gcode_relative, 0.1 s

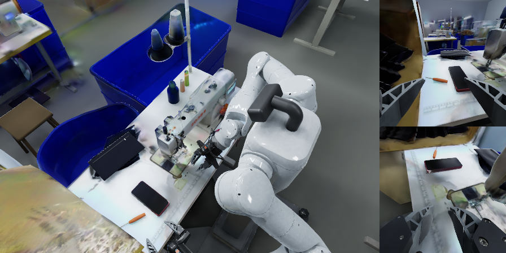R 243 58 77, 33 62 -71, 92 -39 9, 31. L 191 381 140, 94 -17 -29, -18 -98 0, 78. Camera -29 470 1091, 34 -47 -82, -82 -57 -1

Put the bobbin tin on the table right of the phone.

T1 G91 G1 X-2.1 Y-28.3 Z0.6 A0.1 B0.0 C0.8 S32.2
T2 G91 G1 X0.0 Y0.0 Z0.0 A0.0 B0.0 C0.0 S78.8
